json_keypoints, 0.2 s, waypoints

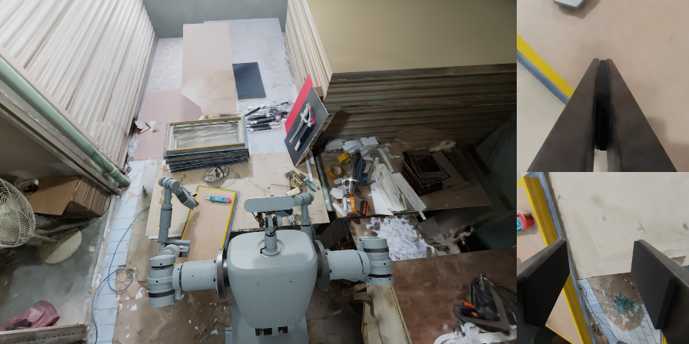R 362 -5 118, 19 51 -84, -39 -75 -54, 51. L 440 391 91, -2 -28 -96, -82 -54 17, 0. Camera -104 47 1375, 50 -3 -87, -7 -100 -1
{"right": {"points": [338.8, -66.4, 218.4, 375.6, 21.1, 137.0, 348.3, -31.7, 98.6]}, "left": {"points": [442.2, 424.8, 206.4, 431.9, 385.6, 93.0, 448.4, 396.4, 89.5]}}

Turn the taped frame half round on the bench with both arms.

{"right": {"points": [307.6, -17.4, 212.4, 345.5, 74.9, 137.0, 315.4, 26.3, 95.5]}, "left": {"points": [435.2, 443.9, 202.2, 424.7, 408.4, 87.6, 439.4, 421.4, 84.0]}}
